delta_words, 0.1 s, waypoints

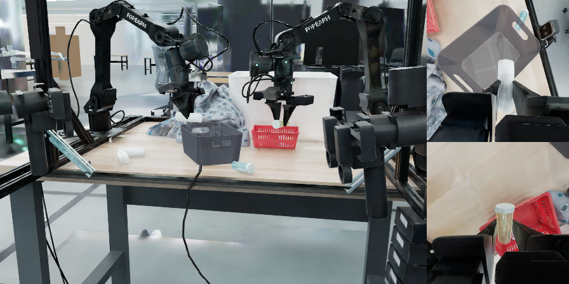R 209 225 1260, -1 100 1, -77 -1 64, 23. L -71 195 1192, 25 92 -31, -46 -18 -87, 16. Camera 316, 0 22 97, 100 0 0

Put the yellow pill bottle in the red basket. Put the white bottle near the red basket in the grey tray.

R left 25 up 3 away 48 tipaway 1 ccw 19 close 23 L right 39 up 2 near 27 tipnear 5 ccw 22 tipleft 4 close 16
